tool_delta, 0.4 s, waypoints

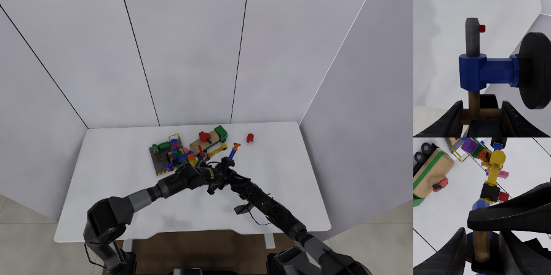R 90 818 374, -62 26 74, -66 -69 -31, 29. L 85 819 375, 66 69 31, 43 -68 60, 34. Camera 1071, 0 83 56, 100 1 0

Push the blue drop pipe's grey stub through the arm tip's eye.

R499499500500500500481 L500500499500500500466
